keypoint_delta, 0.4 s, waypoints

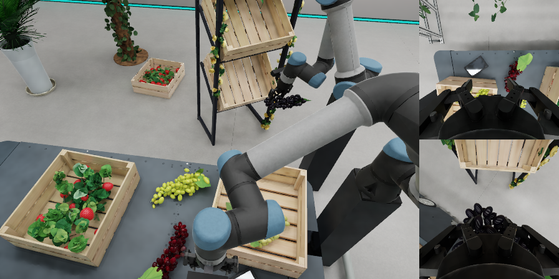R 379 924 1141, -13 98 17, 89 4 46, 67. L 4 779 211, 0 100 0, -99 0 13, 85. Camera 1123, 0 74 67, 100 0 0

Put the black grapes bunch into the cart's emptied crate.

R403506410529500518459498485 L500500500504500499495500501
